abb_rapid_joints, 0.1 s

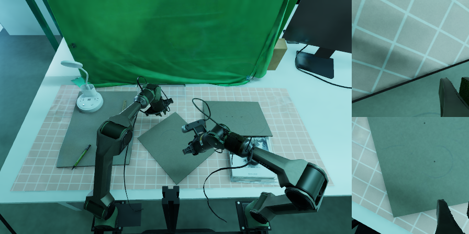R joints 49 82 -61 -1 52 22, 221 -51 150, 23 26 -94, 46 -88 -13, 25. L joints -26 125 -108 -3 63 -48, 454 95 67, 16 -14 -98, 44 -88 20, 14. Camera -135 33 908, 56 -1 -83, 1 -100 1
T_ROB_R: MoveAbsJ [49.1,82.4,-60.9,-0.7,51.8,21.8], vmax, fine, tool0;
T_ROB_R: g_MoveTo 25.4;
T_ROB_L: MoveAbsJ [-26.0,125.4,-107.6,-2.5,62.8,-48.3], vmax, fine, tool0;
T_ROB_L: g_MoveTo 13.9;

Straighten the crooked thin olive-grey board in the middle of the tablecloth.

T_ROB_R: MoveAbsJ [55.7,89.0,-66.1,-0.9,55.3,23.4], vmax, fine, tool0;
T_ROB_R: g_MoveTo 20.7;
T_ROB_L: MoveAbsJ [-28.8,128.4,-112.0,-1.4,61.4,-54.9], vmax, fine, tool0;
T_ROB_L: g_MoveTo 9.0;
